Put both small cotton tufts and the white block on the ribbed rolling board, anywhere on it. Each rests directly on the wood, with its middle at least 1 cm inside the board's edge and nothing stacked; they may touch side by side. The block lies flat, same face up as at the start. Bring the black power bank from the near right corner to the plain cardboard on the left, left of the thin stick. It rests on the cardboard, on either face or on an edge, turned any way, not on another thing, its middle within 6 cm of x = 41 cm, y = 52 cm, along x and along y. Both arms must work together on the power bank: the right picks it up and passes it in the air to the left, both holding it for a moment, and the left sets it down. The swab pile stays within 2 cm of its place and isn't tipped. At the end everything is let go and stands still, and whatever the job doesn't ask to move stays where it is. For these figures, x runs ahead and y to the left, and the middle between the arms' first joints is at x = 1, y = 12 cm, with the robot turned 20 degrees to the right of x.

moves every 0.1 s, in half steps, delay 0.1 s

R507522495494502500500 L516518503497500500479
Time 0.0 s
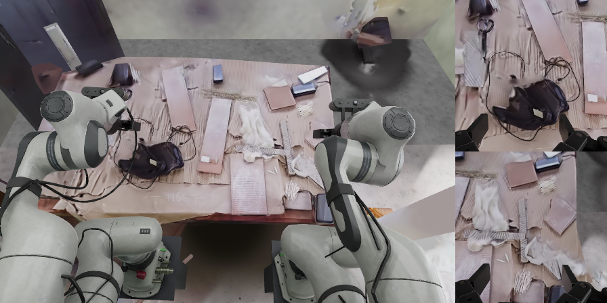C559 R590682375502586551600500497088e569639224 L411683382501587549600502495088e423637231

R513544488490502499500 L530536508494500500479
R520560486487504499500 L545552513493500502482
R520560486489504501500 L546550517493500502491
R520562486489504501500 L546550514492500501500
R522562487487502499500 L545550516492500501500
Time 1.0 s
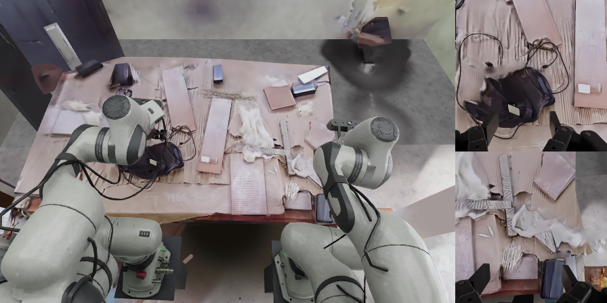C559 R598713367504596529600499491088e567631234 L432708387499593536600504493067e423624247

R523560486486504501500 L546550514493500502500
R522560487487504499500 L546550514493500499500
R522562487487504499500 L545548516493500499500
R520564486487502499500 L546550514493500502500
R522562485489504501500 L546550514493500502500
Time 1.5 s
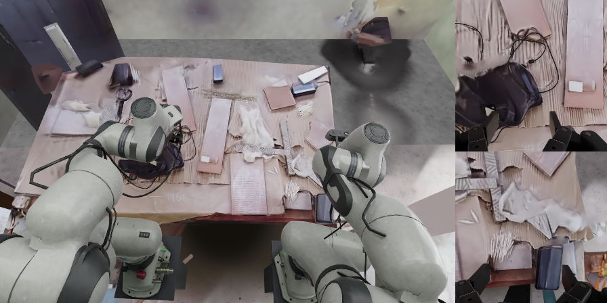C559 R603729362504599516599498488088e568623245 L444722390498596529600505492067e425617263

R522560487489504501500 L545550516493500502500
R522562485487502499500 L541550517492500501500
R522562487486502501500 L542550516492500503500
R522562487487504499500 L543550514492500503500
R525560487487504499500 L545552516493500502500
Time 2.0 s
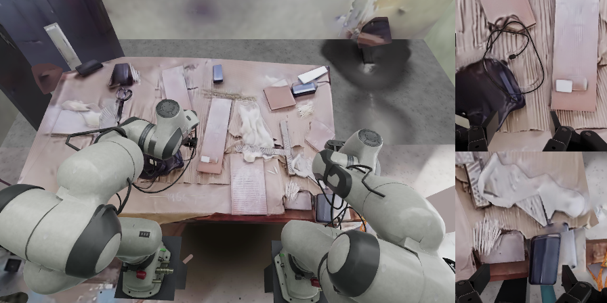C559 R608745358503600504599497485088e572615263 L456735393496598521599506491067e428613281

R520562486487504499500 L544552517493500502500
R522562487486504501500 L541550517493500502500
R522562487487502499500 L544550517492498503500
R515536495493502499500 L525528511
R512530495493502499500 L520526510496500502500
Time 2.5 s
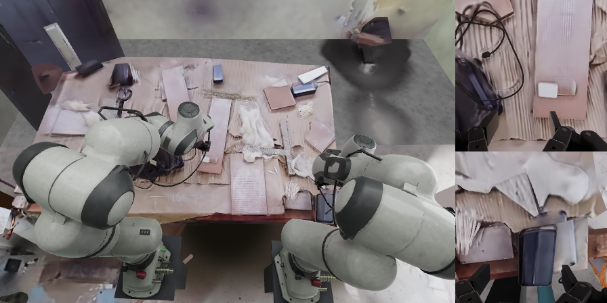C559 R613760354503600493598496483088e577612283 L467748396495599515599506491067e430612300

R512530492493502499500 L520524507
R515540489490502499500 L530534508494500500500
R511524496 L519522509
R508514497497502500500 L508512509
R507516495497502500500 L509510502499500501500
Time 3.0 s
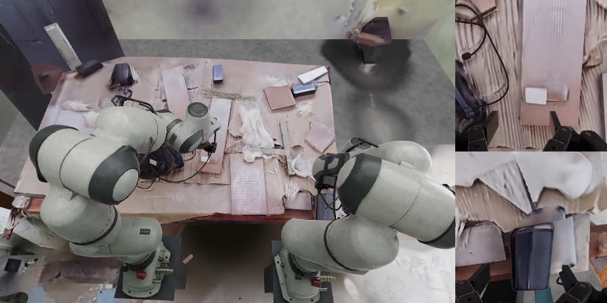C559 R615766353503599487598495482088e581612293 L471753397495599512599506491067e430614311

R507522493 L514516502
R507518498497500500500 L513516506
R507512498 L507512507499500501500
R507512498496500499500 L509510505
R505514497 L510510504
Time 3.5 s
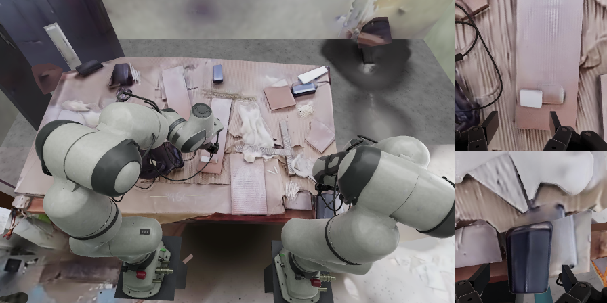C559 R616770351503599484598494481088e582613298 L474756398495599510599506490067e430615315

R505514497496500499500 L510510504499500501500
R503508500 L504508501
R504504501 L500504503
hold
hold
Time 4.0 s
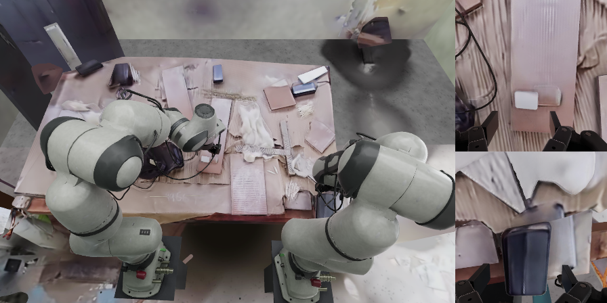C559 R617772351503598483598494481088e584614303 L475758398494599510599507490067e430617319

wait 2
R497522497501502499500 L499518504
R496544496500502497500 L498538506500502500500
R494560492 L499556507499504499500
R497558495500502497500 L498556509
R503544497 L498540509
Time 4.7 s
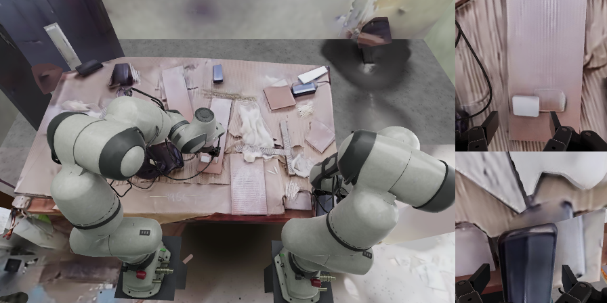C559 R616782350504598482598492480088e587617311 L474767399494599509599507488067e430619325

R504536496 L500530506
R504524498 L502520504
R501518499 L500516503
R501508499501500499460 L500508503500502500460
R500502500501500499460 L501502501500502500460
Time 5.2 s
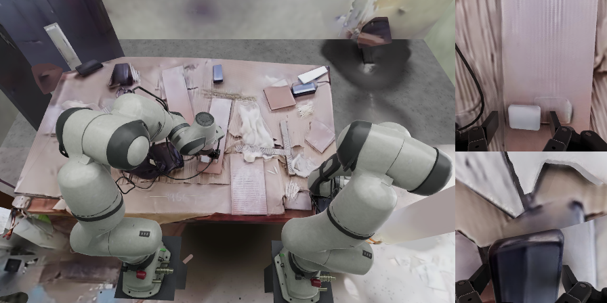C559 R616789349505598483598492480085e590620320 L474772400494599509599507488065e430622331

R500498500500500500460 L501500501500500500460
R500498500500500500460 L500500500500500500460
R500498500500500500460 L500500500500500500460
R500498500500500500460 L501500499500500500460
R500474506 L503490497500500500460
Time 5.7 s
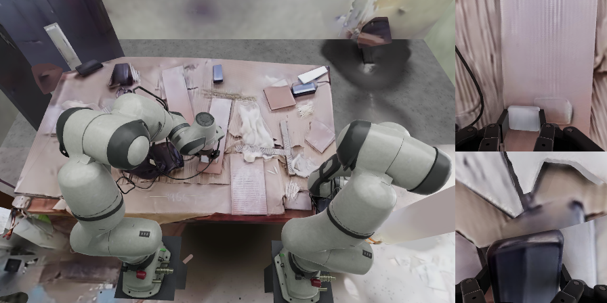C559 R616789349505598483598491480080e589620319 L474772400494599509599507487040e430622331

R501454508 L507482495500500500460
R501456508 L505482494
R497468503 L502484494
R497478503 L502488494
R499472507 L504486496
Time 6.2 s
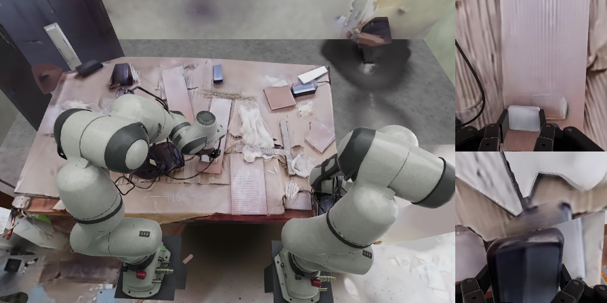C559 R617781350505598483598491480080e587616311 L475769399494599509599507488040e431621328

R499472504 L502488494
R499482501 L501490496
R497484503 L501492496
R497482503 L501492496
R497482503 L501492496
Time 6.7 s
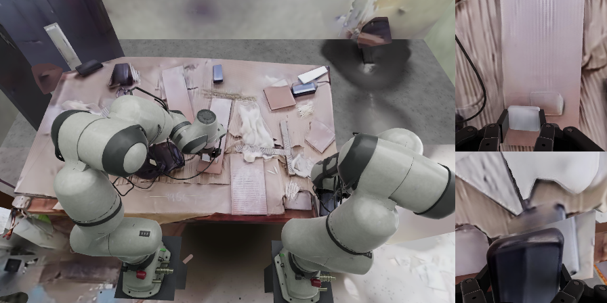C559 R617776351505598483598491480080e585614306 L476766399494599509599507487040e431620326

R497482503 L501492496
R497490503 L500494497
R499494501
hold
hold
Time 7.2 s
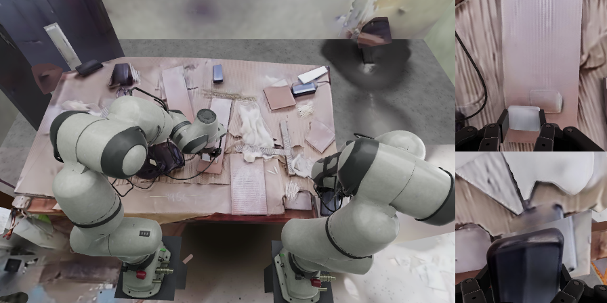C559 R617774351505598483598491480080e584614303 L476765399494599509599507488040e431619325

hold
hold
hold
hold
R491480513502500507490 L522500490500506500490
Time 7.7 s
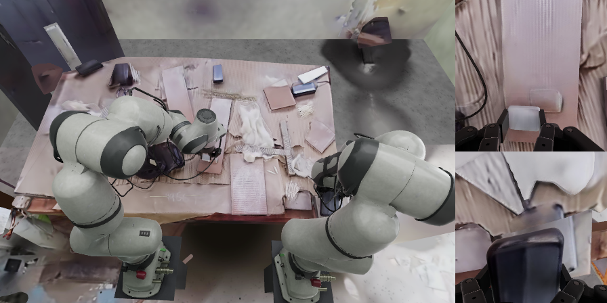C559 R617774351505598483598491480080e583613302 L476765398494599509599507487040e431619325

R482464527502500513490 L545502479500512500490
R474446538504500517490 L557502475499514501490
R473446540503498518490 L550504480499512501490
R478452534504500517490 L538504491499508501490
R479452535503500518490 L539504486500510500490
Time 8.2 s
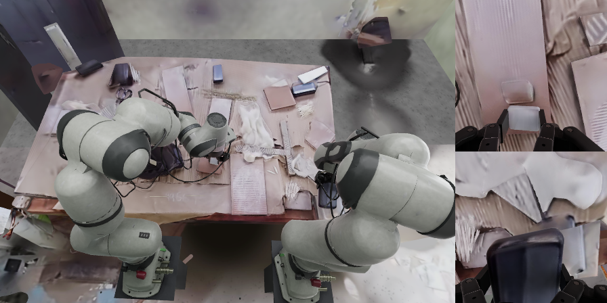C559 R611762360492599486598505480080e581612295 L488765393495599509597507477040e434620325

R477448535503500518490 L542504483499510501490
R474444538503500518490 L543502482499510501490
R473446540503500518490 L543504485499510501490
R470450537504500520490 L543504485501512501490
R470450537504500520490 L542504483500510503490
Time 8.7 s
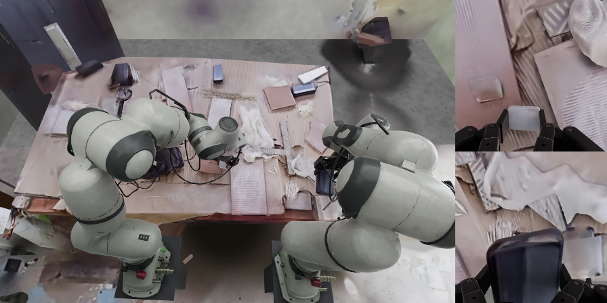C559 R604748370475596489596523481080e580612291 L499766388495600509594507466040e437621327

R464450532504500520490 L546502482499510501490
R456454528503500521490 L550502483499512501490
R463466523504502517490 L542504486500510500490
R463472521502502515490 L546506482499512501490
R456472517503500518490 L555506480499516501490
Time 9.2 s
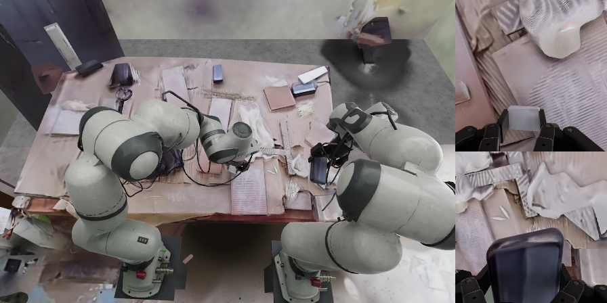C559 R594738377460591492590539482080e580612291 L510766383496600508590507457040e441624329

R444472515504500520490 L549524484499516501490
R444476515504500520490 L531540492500516503490
R442482508503500518490 L506542505500508500490
R441486506503502518490 L505530507
R441490504502502515490 L500510506501500501518
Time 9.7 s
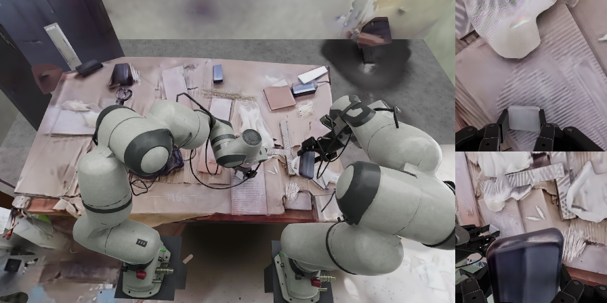C559 R579731380444583495582555484080e580612290 L517773380496600507585507448040e444628334

R438492498502502515490 L501502501501502501518
R436494500502500515490 L501502501501500501518
R438494501504500517490 L500502503500500500512
R439496499502502515490 L496478502
R439496499502502515490 L493452502
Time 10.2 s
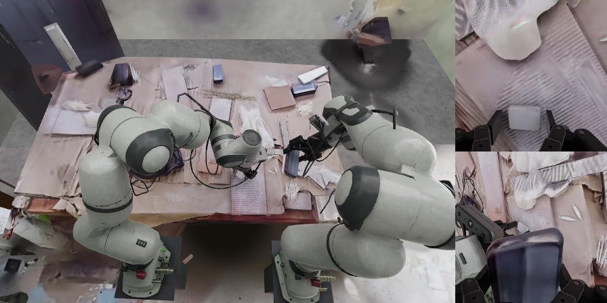C559 R562729380432573497573567486080e579611289 L517773380496600507584508447057e443627333

R445494499504502514490 L473434497494490498500
R452496500502502513490 L458438493487482494500
R463498499502502510490 L457454491483482493500
R460498500502500510490 L457454494483482493500
R456496501502500510490 L461450490483480493500
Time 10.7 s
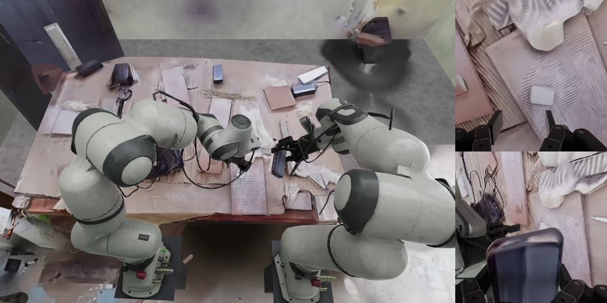C559 R549728380424565499565575488080e578611288 L509758380500600497591499459057e437619322

R457498500499502510490 L458450490485482492500
R457498500501502511490 L454454489487484491531
R456498501502502513490 L455456487484482488531
R462500501502500510490 L460462491487484488528
R455500500501500511490 L468470493493492478520
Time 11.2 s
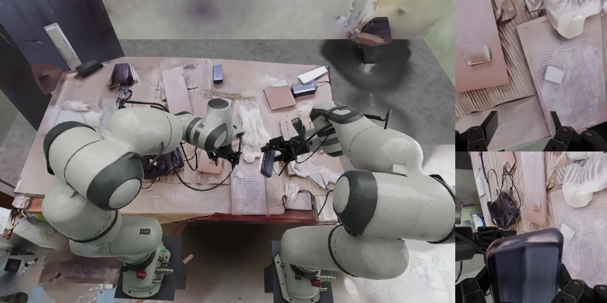C559 R538726379418557500556582490080e578611289 L497745378510598484596486476077e434614307

R446498500501502514490 L478478491497494468511
R436498500502502515490 L468476491498494460500
R438500501501500514490 L467474492498494460500
R439496502502502515490 L473472492496494459500
R438498501502502515490 L470474492495496461500
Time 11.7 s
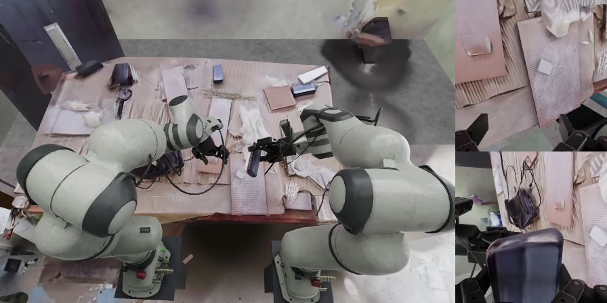C559 R522724379410544501544589492080e576612293 L490739376543589483587455482088e432612295

R438498501502502515490 L468474491496496462500
R436498500501500517490 L468474491496494462500
R439498502501500517490 L467474489498494460500
R441498501502500515490 L467474489498494460500
R438496501501502514490 L467476492496494462500
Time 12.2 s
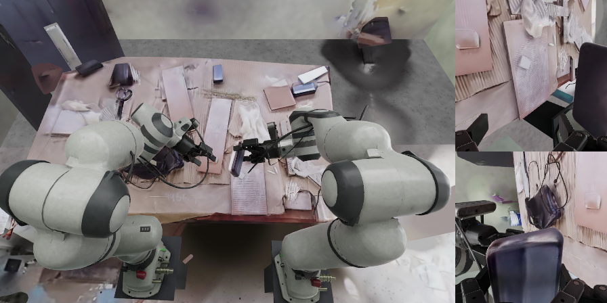C559 R505723379405530502530595495080e573612299 L481732373572568484567426488088e428612292

R438496501501502514490 L468478491496496462500
R438498501502500515490 L468478491495496461500
R439498502501500517490 L466478494495494461500
R439498502501500517490 L467478492496494462500
R438498501502500515490 L467478492496494462500
